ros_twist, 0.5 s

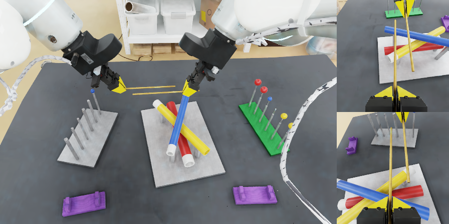R 643 -36 148, -20 49 -85, 98 6 -20, 3. L 659 149 151, 3 -49 -87, -100 -5 0, 4. Camera 183 23 592, 66 -1 -75, -2 -100 -1

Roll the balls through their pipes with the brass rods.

right_twist: {linear: {x: 0.012, y: 0.133, z: 0.000}, angular: {x: 0.00, y: 0.08, z: -0.20}}
right_gripper: {position: 0.000}
left_twist: {linear: {x: 0.046, y: 0.126, z: -0.002}, angular: {x: 0.00, y: 0.01, z: -0.20}}
left_gripper: {position: 0.000}
